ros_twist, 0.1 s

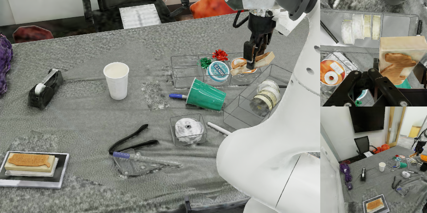R 514 -203 220, -8 -2 -100, -62 78 4, 52. Camera -289 294 924, 69 -17 -71, -24 -97 0

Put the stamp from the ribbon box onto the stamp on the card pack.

twist: {linear: {x: -0.015, y: 0.111, z: 0.004}, angular: {x: 0.04, y: -0.09, z: 0.07}}
gripper: {position: 0.012}
